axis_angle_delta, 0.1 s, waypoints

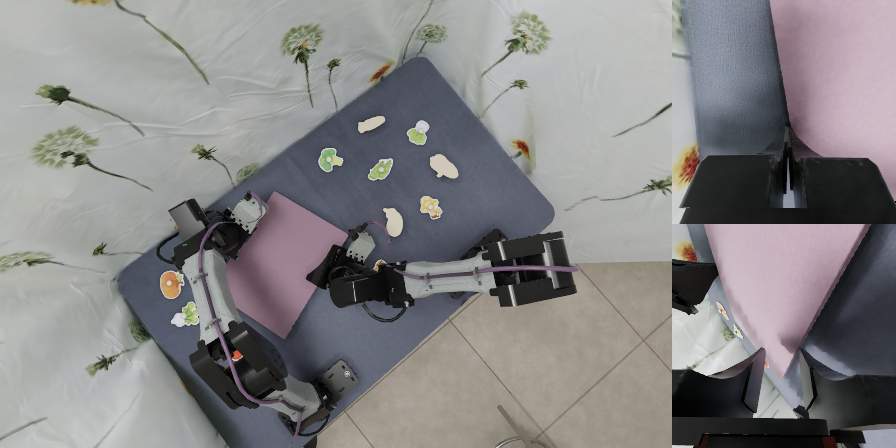R 219 73 48, 61 33 -72, -62 -36 -69, 43. L 422 159 17, 10 -43 -90, -98 -17 -3, 0. Camera 211 25 964, 9 -7 -99, -63 -78 0

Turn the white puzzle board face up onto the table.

right position: 1.8 1.1 4.1; rotation: 0.75 -0.58 -0.32 5.6; gripper: 3.3
left position: -0.6 -0.2 -0.1; rotation: 0.08 1.00 0.01 2.0
